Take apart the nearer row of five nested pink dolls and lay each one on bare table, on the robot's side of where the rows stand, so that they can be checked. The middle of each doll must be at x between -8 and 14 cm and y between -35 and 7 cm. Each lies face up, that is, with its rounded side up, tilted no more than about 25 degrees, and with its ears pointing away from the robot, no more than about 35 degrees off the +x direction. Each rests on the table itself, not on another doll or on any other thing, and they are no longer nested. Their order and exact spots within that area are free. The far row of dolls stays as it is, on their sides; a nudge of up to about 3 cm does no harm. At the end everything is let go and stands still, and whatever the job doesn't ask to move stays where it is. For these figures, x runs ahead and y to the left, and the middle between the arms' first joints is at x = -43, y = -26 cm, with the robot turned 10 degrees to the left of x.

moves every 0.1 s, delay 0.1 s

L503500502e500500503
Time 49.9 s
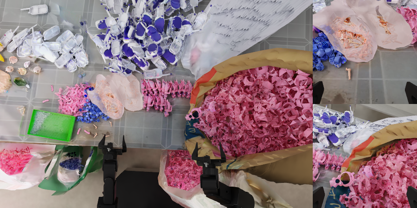C583 R555794245505528596596472503099e608827171 L439855254504539592600502495099e422863139

L514501507498501498500e502501511
L528501514497502496500e504501523
L544499522496503494500e506500536
L556502523493505494500e508498544
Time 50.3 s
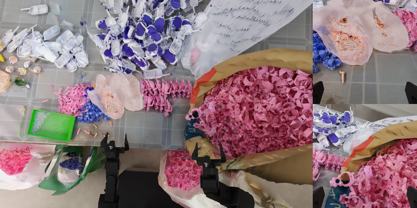C583 R555794245505528596596472503099e608827171 L444854257504541591600498496099e423863144

L567502523492507494500e511496551
L575501521491507495500e514492556
L580500517490508497500e517487561
L581499512489508499500e519482563
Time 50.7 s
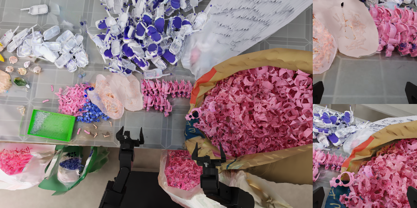C583 R555794245505528596596472503099e608827171 L467853266512551585599490492099e426860164

L576499507489507502500e520477562
L570499502491506505500e520473560
L560500498492505508500e520469556
L549501496493504509500e520467551
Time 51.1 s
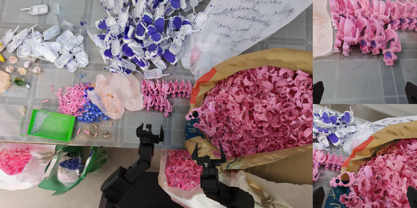C583 R555794245505528596596472503099e608827171 L493852268515563576599491488099e432851189

L538501497495501509500e519466545
L528502498497500510500e518467539
L521502499499500510500e517469532
L514502500499499508500e514474524
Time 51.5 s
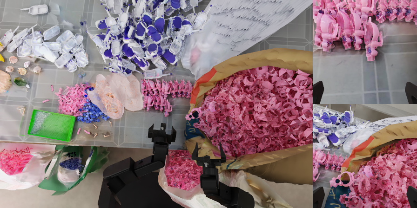C583 R555794245505528596596472503099e608827171 L506851267507569572599502489099e438838206

L509502500499498506500e512480517
L507501500500499504500e509488510
L506501500e506495504
L505501499
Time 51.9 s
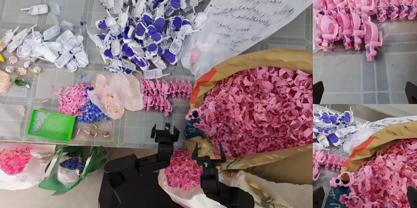C583 R555794245505528596596472503099e608827171 L508852267501570571599508491099e441831212

L504501500
L504501500
L504501500
L504501499
L504501499
L504500499
L504500500
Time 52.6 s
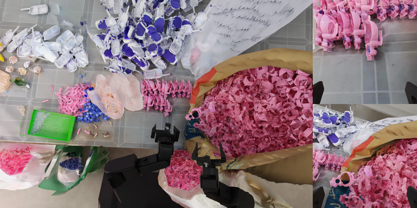C583 R555794245505528596596472503099e608827171 L508852267500570571599509491099e441831212

L504500500
L503500499
hold
hold
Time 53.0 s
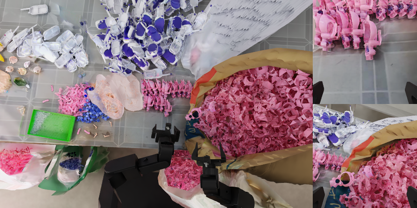C583 R555794245505528596596472503099e608827171 L508852267500570571599509491099e442831212

hold
hold
hold
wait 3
L507510507501500505460
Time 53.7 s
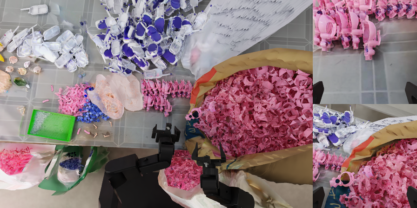C583 R555794245505528596596472503099e608827171 L509852267500570571599509491099e443831212

L512520513501500509460
L510518509499499507460
L503518508499499506471
L499517511500499507486e509494504
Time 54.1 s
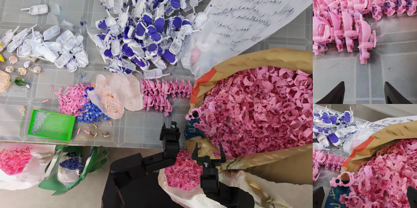C583 R555794245505528596596472503099e608827171 L513857270495569572598517491042e449830213

L499520509499499507500e511493504
L501512509501500506500
L500510505499499503500
L499509504
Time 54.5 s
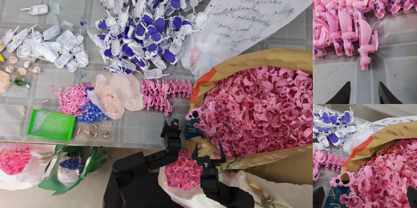C583 R555794245505528596596472503099e608827171 L513863274489568572597525492033e452829214

L499507505
L498508505
L498508504
L497508504
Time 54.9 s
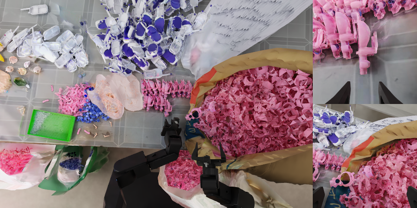C583 R555794245505528596596472503099e608827171 L513865276488567573596527491033e453829213

L497507504
L498506502
L499505499
L500504498
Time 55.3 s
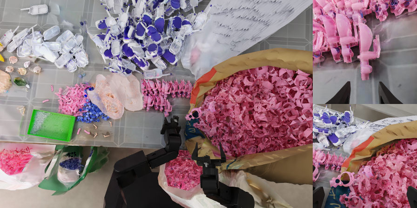C583 R555794245505528596596472503099e608827171 L513865278488567573596527492033e454829213

L499504498
L499504498
L499504498
L499504498
L500504498
L500504498
L500503498
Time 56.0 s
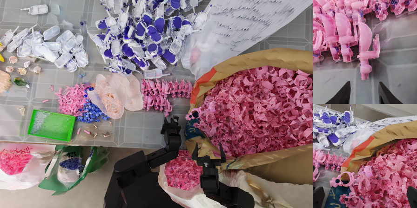C583 R555794245505528596596472503099e608827171 L513866278488568573596526492033e454829213

L500502499
L500502499
L500502499
L499502499
L500502499
L500502499
L500502499
L500502499
L500502499
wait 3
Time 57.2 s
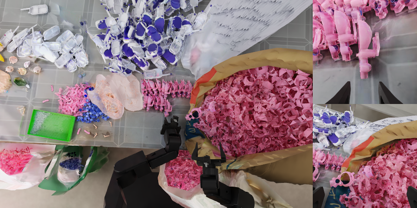C583 R555794245505528596596472503099e608827171 L513866278488568572596526492033e454829213

hold
L499507506
L499513511
L496516511
L495514509
L496508505
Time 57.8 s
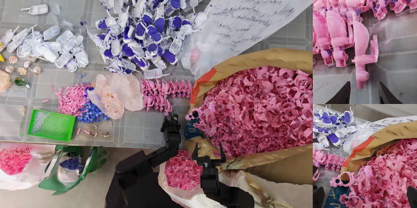C583 R555794245505528596596472503099e608827171 L513871281489568573596525491033e455830212

L497505505
L499504506
L498505506
L497504506
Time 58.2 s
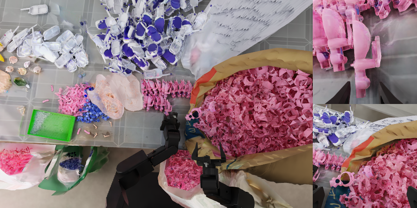C583 R555794245505528596596472503099e608827171 L512873283488568572596525491033e456830212

L497504506e503494504
L498504507e503493505
L498499508502500503500
L497498506
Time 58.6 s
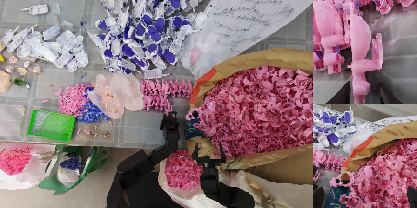C583 R555794245505528596596472503099e608827171 L512876285489569571597524492033e457830212

L498498503
L498498502
L498498502
L498497503
L498497503
L498497503
L498497503
L498497503
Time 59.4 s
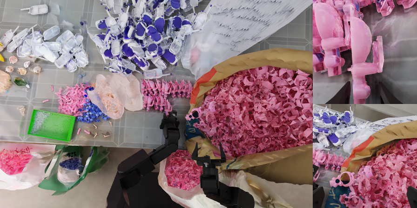C583 R555794245505528596596472503099e608827171 L512876285488569571597525492033e458829212

L498497503
L498497502
L498498502
hold
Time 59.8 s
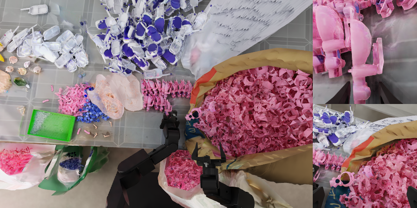C583 R555794245505528596596472503099e608827171 L512876286488569572596526492033e458829212

hold
L498499501
L498499501
hold
L500499501501501500495
L500499501501501500495
L501499500500500500492
L500499499500500500492
L500499500501500500492
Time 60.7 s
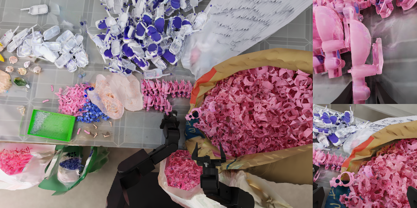C583 R555794245505528596596472503099e608827171 L512876286488569572596526492024e458829212

L501499500501501500492
L501500500500500500492
L500499499500500499493
L499500500500500500494
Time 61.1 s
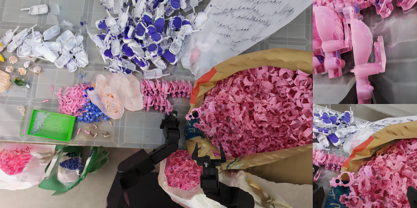C583 R555794245505528596596472503099e608827171 L512876286488569572596526492014e458829212

L501499500500500500495
L501499500500500499495
L500499500501500500495
L499499500500500500506
